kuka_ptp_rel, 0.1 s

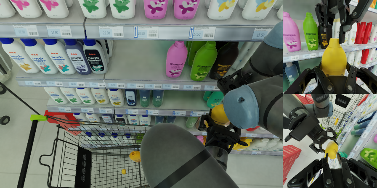R joints -69 -91 -127 -52 90 -99, 437 -282 90, 0 0 -100, 87 50 0, 37. L joints -144 -159 -96 63 124 -8, 443 -284 3, 93 -33 -17, -33 -94 2, 79. Camera 132 4 656, 51 4 -86, 5 -100 -2

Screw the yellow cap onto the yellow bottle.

R: PTP_REL {A1 -0.09, A2 -0.20, A3 0.15, A4 -0.14, A5 0.10, A6 0.01}
R: GRIP(0.0)
L: GRIP(39.1)
